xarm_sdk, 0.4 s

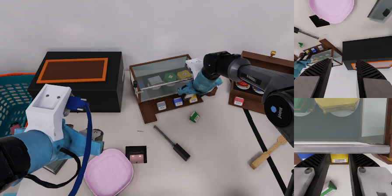R 456 -195 170, 29 6 -95, 25 -97 1, 33. L 209 150 365, 62 -17 -77, 26 97 0, 48. Camera -15 15 752, 63 -4 -77, -6 -100 0
right.set_servo_cartesian([455.9, -195.4, 169.9, 179.3, -17.4, 14.4])
right.set_gripper_position(297)
left.set_servo_cartesian([209.3, 149.7, 365.5, -179.8, 39.9, 165.0])
left.set_gripper_position(424)

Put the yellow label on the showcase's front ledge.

right.set_servo_cartesian([456.4, -194.7, 169.9, 179.5, -17.5, 14.4])
right.set_gripper_position(424)
left.set_servo_cartesian([209.1, 149.8, 365.3, -179.8, 39.8, 165.0])
left.set_gripper_position(426)
